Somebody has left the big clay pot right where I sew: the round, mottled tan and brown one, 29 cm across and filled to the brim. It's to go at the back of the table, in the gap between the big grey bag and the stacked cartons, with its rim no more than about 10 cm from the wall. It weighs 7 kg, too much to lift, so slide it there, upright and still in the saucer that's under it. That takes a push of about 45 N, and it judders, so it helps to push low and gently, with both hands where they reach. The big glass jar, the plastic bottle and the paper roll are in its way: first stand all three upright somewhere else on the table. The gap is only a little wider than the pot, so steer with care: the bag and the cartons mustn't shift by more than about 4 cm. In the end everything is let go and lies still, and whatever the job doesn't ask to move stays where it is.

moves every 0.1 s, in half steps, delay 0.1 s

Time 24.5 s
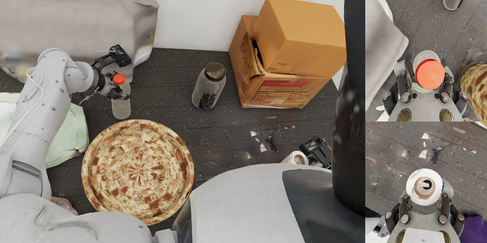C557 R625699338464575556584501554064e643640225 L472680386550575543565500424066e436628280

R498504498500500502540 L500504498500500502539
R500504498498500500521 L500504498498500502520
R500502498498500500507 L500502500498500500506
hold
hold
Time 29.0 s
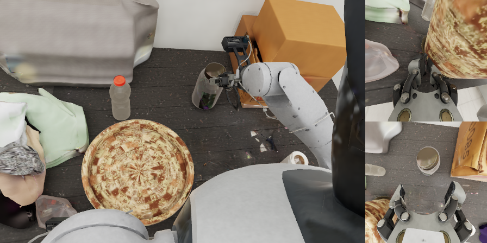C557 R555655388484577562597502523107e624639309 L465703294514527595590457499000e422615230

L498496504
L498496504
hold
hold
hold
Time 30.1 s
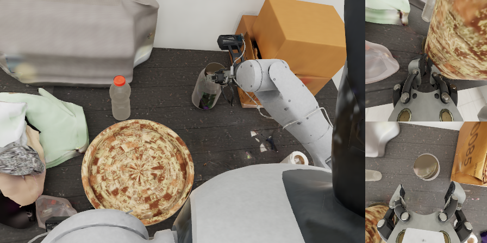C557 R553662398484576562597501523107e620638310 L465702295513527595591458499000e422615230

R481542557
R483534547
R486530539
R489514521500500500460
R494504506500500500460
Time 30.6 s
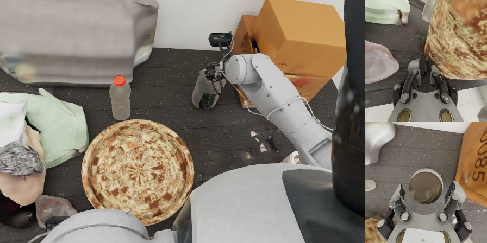C557 R550671410484577562597501523102e611638313 L465702295513527595591458499000e422615230

R494496500500500500460
R496498500500500500460
R496498500500500500460
R496498500500500500460
R496488500
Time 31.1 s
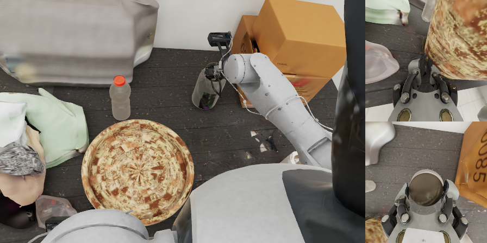C557 R550671411485577562597501523083e610637313 L465702295513527595591458499000e422615230

R498478500
R498462502
R498448506
R497456510
R500472508
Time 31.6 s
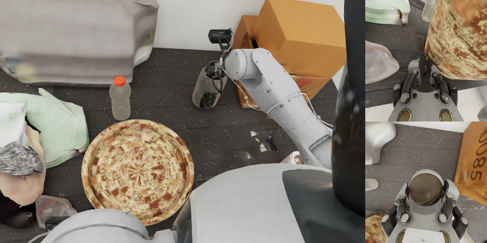C557 R550667410485578560597501523083e610636315 L465702295513527595591458499000e422615230

R502486506
R500486506
R500486506
R500486506
R500488506
R500492504
R500496502
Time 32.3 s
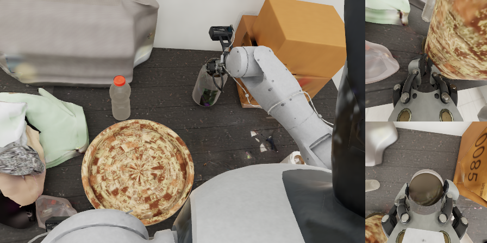C557 R549665410485577562597501523083e611635315 L465702295513527595591458499000e422615230

hold
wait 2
R523498481
R544498463
R570506442
R582512431
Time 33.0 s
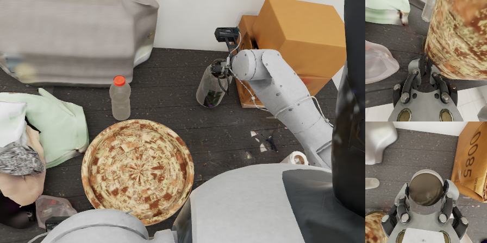C557 R555663406484576563597501523083e617637312 L465702295513527595591458499000e422615230

R590510427
R592510429
R594508431e604492438
R596508434e604480434
R604508440
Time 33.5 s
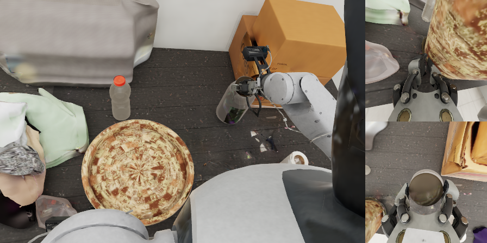C557 R575664389483577562597502523083e640639298 L465702295513527595591458499000e422615230

R607506446500500498490
R609508452
R613508461
R617508479
R619508493
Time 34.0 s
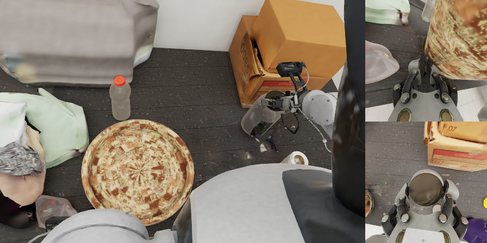C557 R600663378482576562597502525083e660631280 L465702295513527595591458499000e422615230

R618508505
R618510507
R586526505
R556540501
R522544495
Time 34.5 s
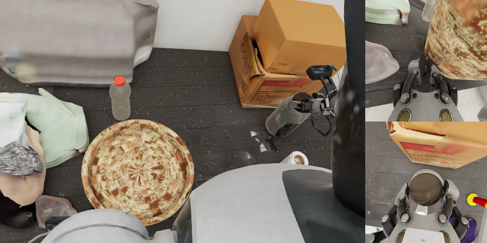C557 R623665380484576563597501524083e669622270 L465702295513527595591458499000e422615230

R510538497
R504524498498500500528
R502514494496500500528
R504508496498500500524
R502514492496500500506
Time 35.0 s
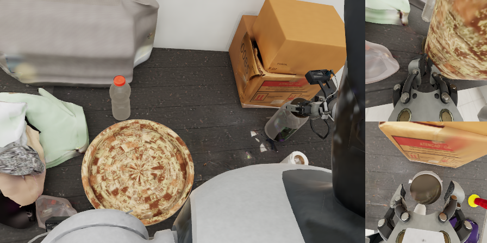C557 R624669381484575564597501524107e668623269 L465702295513527595591458499000e422615230

R505516490
R505518490494500500500
R504514492
R502508496
R500504498
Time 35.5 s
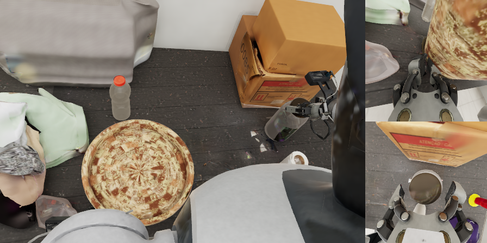C557 R625670380484576562597501524110e668623269 L465702295513527595591458499000e422615230

hold
hold
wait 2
R505476478
R511452455
R512436433
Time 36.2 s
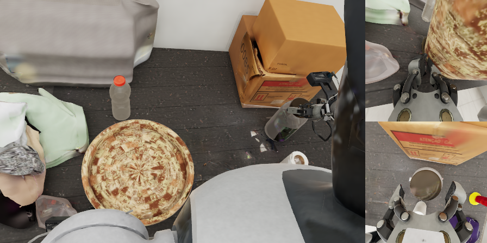C557 R625667377483577562597502524110e669621266 L465702295513527595591458499000e422615230

R509436418
R490464425499488510480
R473492442503480524480
R467514448500478530467
R461520452502478528478
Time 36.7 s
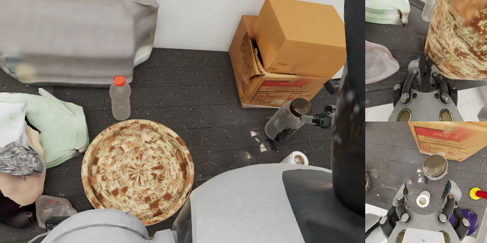C557 R622658361469574560593510536088e668622250 L465702295513527595591458499000e422615230

R453526449502478528467
R445530445500478528478
R431534440500480526472
R420540437501482522483
R410542435501484520480
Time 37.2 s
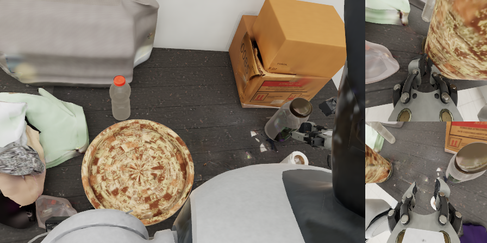C557 R608664347441562552579529555041e661629237 L465702295513527595591458499000e422615230

R408542434499486518487
R406540434499484518486
R404538436501482518492
R405540438501482520492
R405540440499482522495
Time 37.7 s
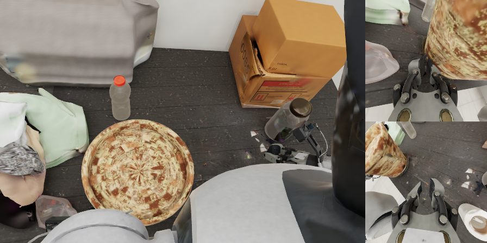C557 R584674332425551542564539567019e653634229 L465702295513527595591458499000e422615230

R407542440499482522494
R405538444501484520500
R405538444501484518495
R405536444501484520500
R407536446499486518500
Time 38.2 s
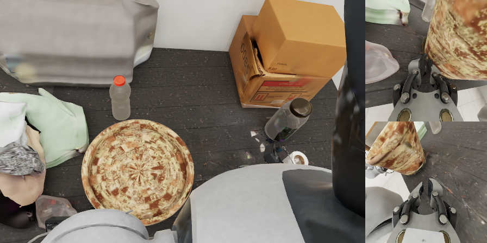C557 R561684317412537529545547576010e645640227 L465702295513527595591458499000e422615230

R405538446499486518500
R403534446501486518500
R405536448501488516500
R403536448501488516500e472528526
R403536448499488516500e480528537
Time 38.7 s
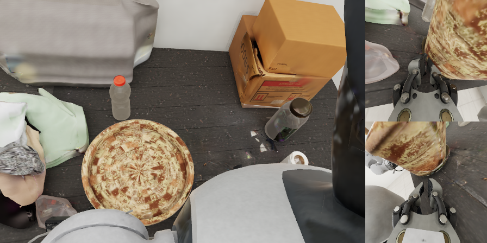C557 R538694303404524518528551581009e633648227 L465702295513527595591458499000e422615230

R407540442499484514490
R405540446501486514490
R440520470502492508500
R476504493e499508518
R498498506e513502515
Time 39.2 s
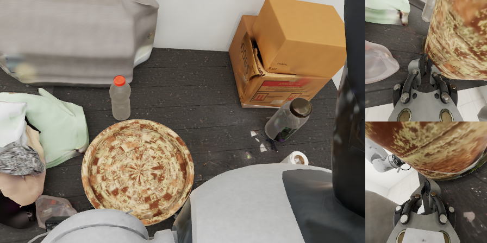C557 R519702291401514508515553583000e625653233 L465702295513527595591458499000e422615230

hold
hold
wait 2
R488500501 L501502516
R474502500 L504504532
R466502500 L506502538
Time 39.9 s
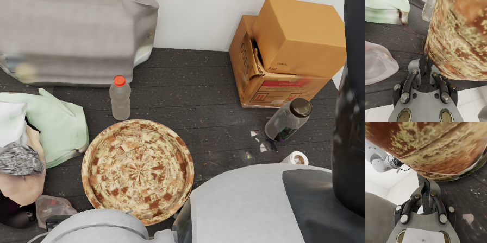C557 R518702292401514508515553584000e626654235 L465703296513527595591458499000e422615230

R468502502e498510526 L510500533
R478496507e510508529 L515494521
R490490505 L517488513
R494484508 L518484507
R499478510 L517480509
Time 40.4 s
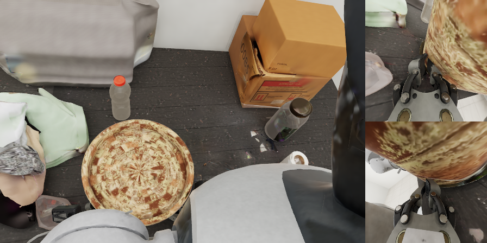C557 R513703292401515508515553583000e626655239 L466702301512528595591459500000e422616231

R503474510500504504500 L519474511
R501472512500506504500e519496509 L519468515504502494500
R499474512502504504500e519496511 L521464517506502494500
R499474510504502504500 L523462521506502494500
R499474512502504504500 L527462526508502492500
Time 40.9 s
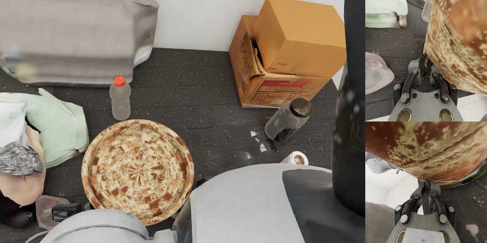C557 R514701293402516509516554583000e629655239 L466701301512531594592461502000e420613231

R499474512502506504500 L536452532508502492500
R499474514502506504500 L534454532508502492500
R501474514502506504500 L534452534513502491500
R503474514502506504500 L534450538513504491500
R501476516502506504500 L540448542513504489500
